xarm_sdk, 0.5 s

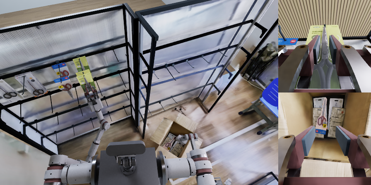R 323 -449 461, 18 -1 -98, -60 -79 -10, 38. L 489 253 1203, 37 14 92, 37 -93 -1, 17. Camera -124 -36 1995, 57 -4 -82, -5 -100 1
right.set_servo_cartesian([323.4, -449.2, 461.1, -174.0, -8.8, -38.4])
right.set_gripper_position(418)
left.set_servo_cartesian([489.1, 252.6, 1203.0, -0.5, -23.3, -158.1])
left.set_gripper_position(185)

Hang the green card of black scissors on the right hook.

right.set_servo_cartesian([323.5, -449.3, 461.1, -174.1, -8.9, -38.4])
right.set_gripper_position(432)
left.set_servo_cartesian([493.0, 252.0, 1199.7, -0.5, -23.3, -158.1])
left.set_gripper_position(0)
